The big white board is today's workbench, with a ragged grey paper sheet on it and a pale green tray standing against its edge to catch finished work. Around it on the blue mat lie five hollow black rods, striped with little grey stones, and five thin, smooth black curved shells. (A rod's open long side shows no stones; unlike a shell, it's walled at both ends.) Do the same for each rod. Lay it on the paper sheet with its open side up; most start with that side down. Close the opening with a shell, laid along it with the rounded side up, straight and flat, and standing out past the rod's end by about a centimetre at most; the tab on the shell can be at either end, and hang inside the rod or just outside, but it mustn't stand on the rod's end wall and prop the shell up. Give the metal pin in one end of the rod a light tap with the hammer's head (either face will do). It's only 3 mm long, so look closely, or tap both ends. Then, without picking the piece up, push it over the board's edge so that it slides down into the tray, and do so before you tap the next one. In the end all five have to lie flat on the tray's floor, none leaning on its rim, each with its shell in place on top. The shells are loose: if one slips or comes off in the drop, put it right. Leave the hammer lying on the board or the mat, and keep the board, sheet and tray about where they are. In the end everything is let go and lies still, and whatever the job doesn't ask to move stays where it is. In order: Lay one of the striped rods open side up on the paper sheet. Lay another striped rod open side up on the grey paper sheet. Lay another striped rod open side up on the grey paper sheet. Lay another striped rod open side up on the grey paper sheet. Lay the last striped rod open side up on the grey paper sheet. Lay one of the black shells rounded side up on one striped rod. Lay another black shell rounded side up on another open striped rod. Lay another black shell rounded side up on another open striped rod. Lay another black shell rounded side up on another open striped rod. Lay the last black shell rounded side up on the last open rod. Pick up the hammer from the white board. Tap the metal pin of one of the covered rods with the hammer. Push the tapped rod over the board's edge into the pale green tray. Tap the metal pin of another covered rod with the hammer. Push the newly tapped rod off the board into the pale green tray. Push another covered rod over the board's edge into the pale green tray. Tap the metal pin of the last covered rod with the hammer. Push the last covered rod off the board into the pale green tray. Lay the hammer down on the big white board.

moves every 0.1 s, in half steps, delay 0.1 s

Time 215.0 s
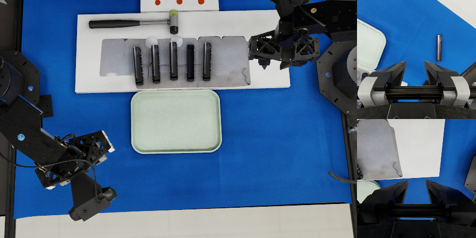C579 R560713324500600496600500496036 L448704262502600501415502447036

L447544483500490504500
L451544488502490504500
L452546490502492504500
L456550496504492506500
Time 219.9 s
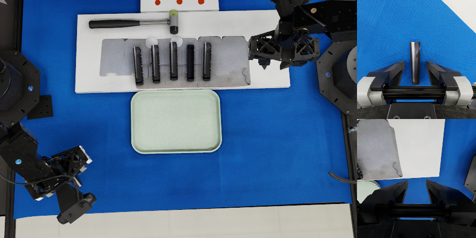C579 R560713324500600496600500496036 L430735257500600501421500439041

L496498498498500500500
L496498500
L496498502
L496498502
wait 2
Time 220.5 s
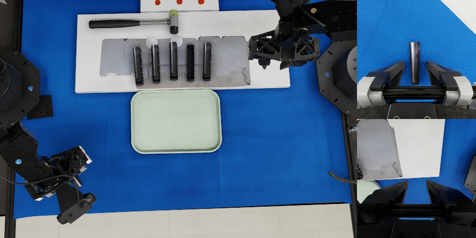C579 R560713324500600496600500496036 L430734257500600500421500439041

L496498504
L498498504
L496500504
L496500504
L496500504
L496500504
L496500504
L496500504
L496500504
hold
L496500504
L496502504
L498502504
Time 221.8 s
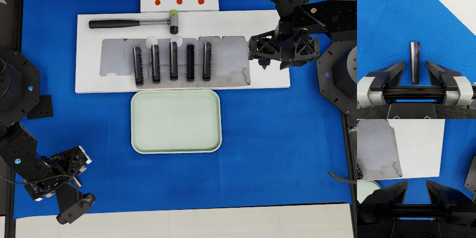C579 R560713324500600496600500496036 L430734257500600500421500439041

L496502504
L498502504
hold
R498488500 L498500502502500500468
R496478500 L498502502502500500468
R494476502 L498500500500500500480
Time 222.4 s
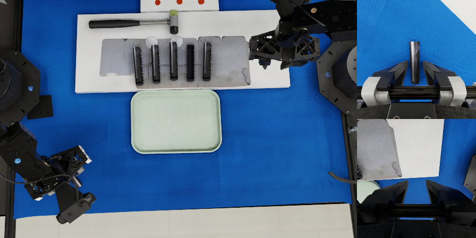C579 R561713324501600496600499496036 L430734257500600500421500439023

R492480502 L498500502500500500494
R498500498500500500500 L498500502500500500494
R502516496498498498500 L498502500500500500494
R502520496
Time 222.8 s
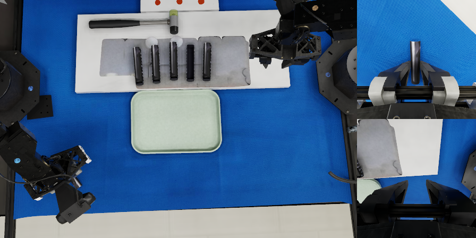C579 R560711324502600496600498496036 L430734257500600500421500439016

R504520498
R502512498 L506482500500496500490
R502506498 L512462499500492500490
R500500500500500502500 L528440497500484498490
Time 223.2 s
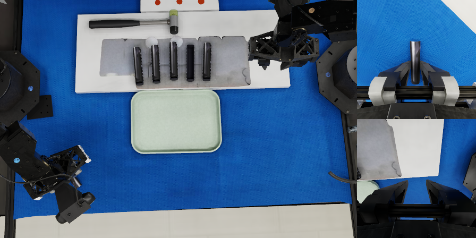C579 R561713323502600495600498496036 L430734257500600500421500439016

R498496502 L544426494498474498490
R498494502502500504500 L542434496498476498490
R498496502 L548434500498472496490
L552432501500466496490
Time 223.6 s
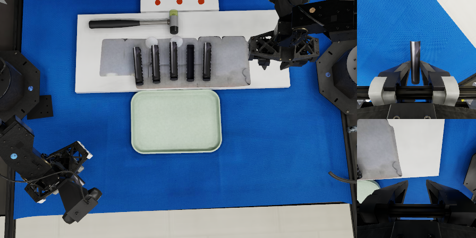C579 R560713323501600495600498496036 L434724257500600500428500431016

L546446502500472496490
L550446504498468496490
L556442509498464496490
L563444515500458496490
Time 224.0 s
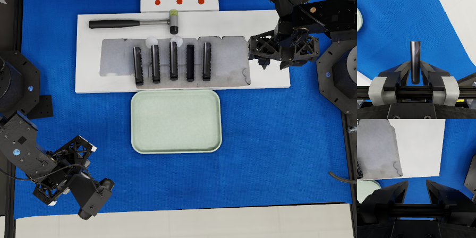C579 R560713324500600496600499496036 L441714258500600501444501417016

L563454519502456498490
L563460519502456498490
L561464523502456498490
L563468525502456496490
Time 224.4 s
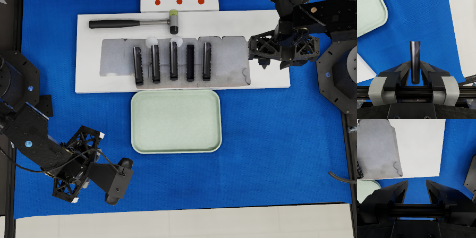C579 R560713324500600496600500496036 L450706261500600502468502405016

L563470527502456496490
L561476529502456496490
L560478533500456496490
L558482535500456496490
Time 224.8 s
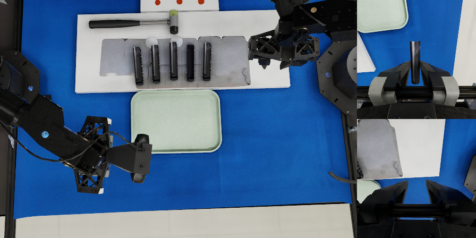C579 R560713324500600496600500496036 L459702266500600503494503400016

L560484537502456494490
L558486537502456494490
L558488539502456494490
L558490541500456496490
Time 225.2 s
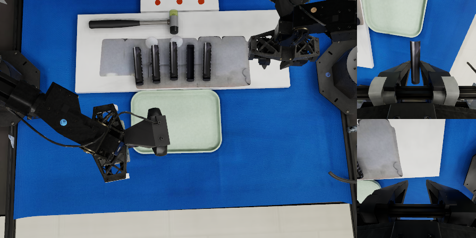C579 R560713324500600496600500496036 L468701272501600504521504402016

L558492545500456496490
L558494547500456494490
L556494549502456494490
L554494551502456494490
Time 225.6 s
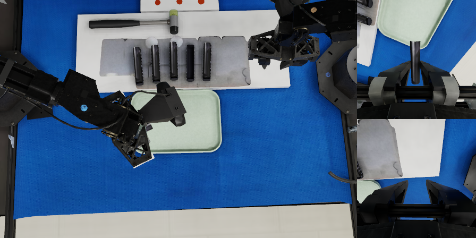C579 R560713324500600496600500496036 L476701279501600505547504412016

L552494553502454496490
L551496555502456494490
L549496556502456494490
L549496558502456494490
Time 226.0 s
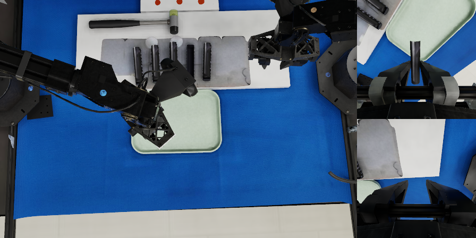C579 R560713324500600496600500496036 L483701286501600506566504425016

L545498562502456494490
L543500564502456494490
L543500564502456494490
L543502564502458494490
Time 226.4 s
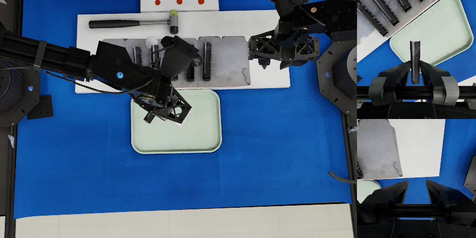C579 R560713324500600496600500496036 L490703296501600507586503449016

L543504564502458492490
L537504562502462492490
L533506562502464494490
L527508555502468494490
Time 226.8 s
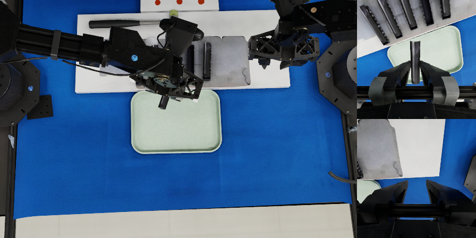C579 R560713324500600496600500496036 L495705306501600508596501471016

L525508553504470494490
L524510545504474494490
L522510543502476496490
L514516537502480498490
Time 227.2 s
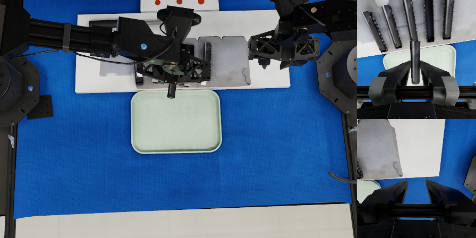C579 R560713324500600496600500496036 L498708313501600509599500488016

L508516532502484498490
L505512524502490498490
L503512520502492498490
L501516518502494500490
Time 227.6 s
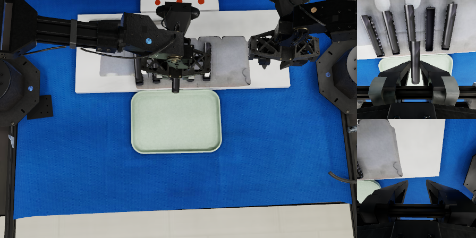C579 R560713324500600496600500496036 L500711317501600509600499496016

L499514516502494500490
L499512514
L499512514
L499510512
